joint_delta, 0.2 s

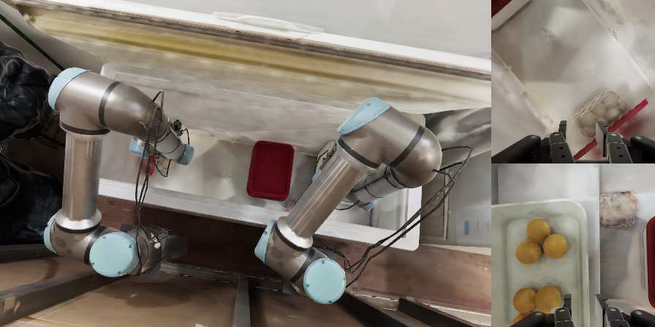R joints 64 -35 130 -190 -100 -26, 422 -423 394, -1 -19 -98, 6 98 -19, 30. L joints 80 -35 123 -178 -90 -60, 475 315 380, 0 0 -100, -73 68 0, 37. Camera 98 -61 1748, 21 3 -98, 12 -99 0

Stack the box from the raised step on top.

R509526489487494508501 L514544475507556667501
